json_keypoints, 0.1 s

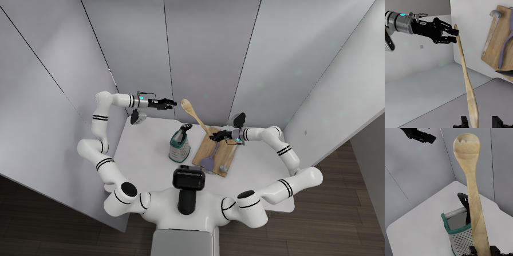R 389 -113 373, 30 69 -66, 77 -58 -25, 24. L 479 112 498, 34 -81 -48, 11 54 -84, 39. Camera -186 -24 1324, 54 2 -84, 7 -100 2
{"right": {"points": [352.8, -194.9, 452.0, 372.0, -99.7, 378.1, 406.2, -125.4, 367.1]}, "left": {"points": [438.5, 209.3, 555.3, 482.5, 128.0, 473.4, 476.2, 96.3, 522.4]}}

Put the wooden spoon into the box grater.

{"right": {"points": [351.5, -202.8, 468.3, 374.2, -109.9, 395.2, 390.5, -120.1, 389.9]}, "left": {"points": [441.5, 210.6, 569.2, 481.3, 126.0, 488.2, 479.2, 96.3, 540.4]}}
